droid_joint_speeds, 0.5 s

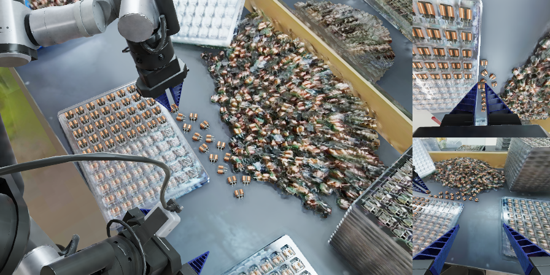R joints 47 -20 14 -142 -8 30 -88, 245 -215 131, 81 12 -57, 13 -99 -3, 103. L joints -38 18 -21 -84 33 93 -32, 407 92 65, 9 -13 -99, 100 -1 9, 18. Camera 115 -467 914, 30 44 -85, 82 -57 0

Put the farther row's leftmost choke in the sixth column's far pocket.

[0.00, 0.00, 0.00, 0.00, 0.00, 0.00, 0.00, 0.00, 0.05, 0.07, -0.24, -0.16, 0.09, -0.03, -0.16, 0.94]
